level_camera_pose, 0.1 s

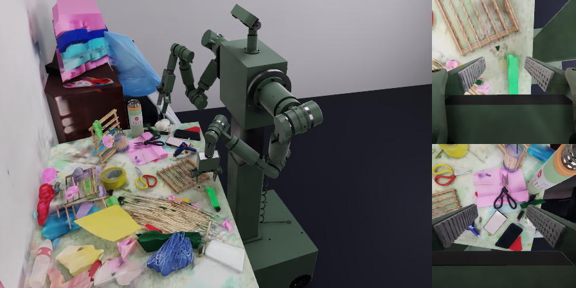R -298 1062 1883, -28 95 -12, -36 1 93, 85. L -50 1200 1450, -9 93 34, 97 0 24, 74. Base. Head 0 52. Camera 1288, 0 56 83, 100 0 0
R426765721472595488464501593085 L488800613491593534597500524074 B500500500 E500500

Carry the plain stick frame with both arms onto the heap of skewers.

L486800614491593534596500527076 E500499
